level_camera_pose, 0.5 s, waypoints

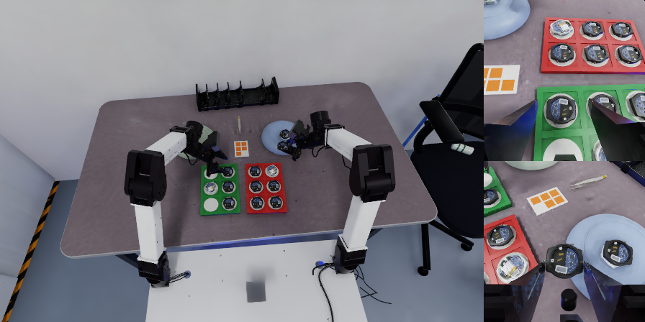R 168 835 625, -61 72 32, 46 -1 89, 46. L -79 850 549, 70 72 -1, 2 -4 -100, 61. Camera 919, -1 83 55, 100 1 0
R542709406439572532546499589046 L480713387570572499502496400061

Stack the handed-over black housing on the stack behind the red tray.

R555709415443571541559501581033 L479716387570572501503498400061
